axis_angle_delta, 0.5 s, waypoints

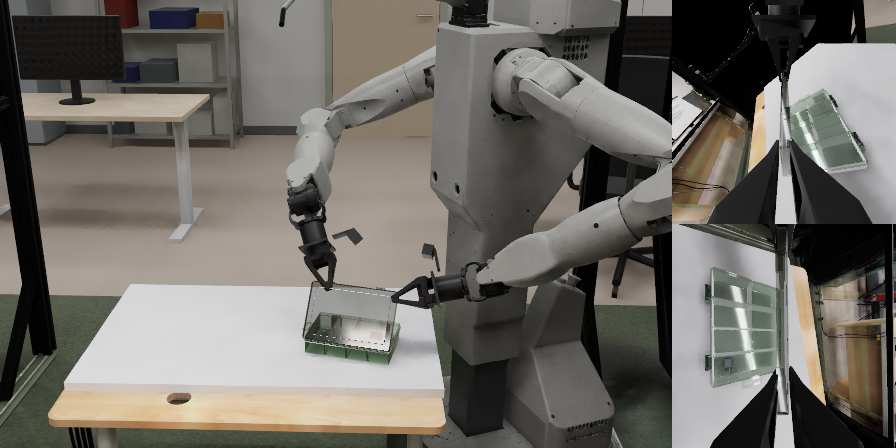R 521 181 150, -4 67 -75, 48 67 57, 12. L 395 278 139, 89 -40 -24, -46 -68 -57, 12. Camera 1061 1694 881, -33 -88 -34, -94 35 0

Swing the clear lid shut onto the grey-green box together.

right position: -2.7 -4.3 -4.0; rotation: 0.83 -0.56 -0.01 23.1; gripper: 0.7
left position: -2.3 -3.4 -3.5; rotation: 0.82 -0.54 -0.19 23.1; gripper: 0.9
